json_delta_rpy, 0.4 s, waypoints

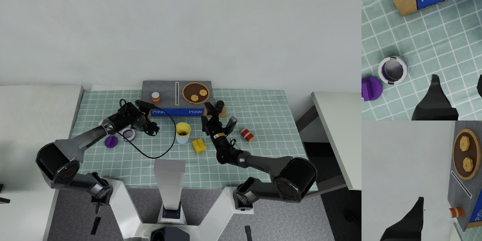R 312 -134 218, 94 32 -11, -15 8 -99, 82. L 255 129 157, 27 -7 -96, -30 -95 -1, 53. Camera -162 -24 914, 52 0 -85, 3 -100 2

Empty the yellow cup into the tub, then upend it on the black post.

{"right": {"position": {"x": -9.1, "y": -34.8, "z": 2.8}, "rotation": {"roll": 10.9, "pitch": 1.7, "yaw": -4.5}, "grip": 0.81}, "left": {"position": {"x": 5.8, "y": -68.6, "z": 6.0}, "rotation": {"roll": -2.6, "pitch": -6.6, "yaw": -2.4}, "grip": 0.84}}
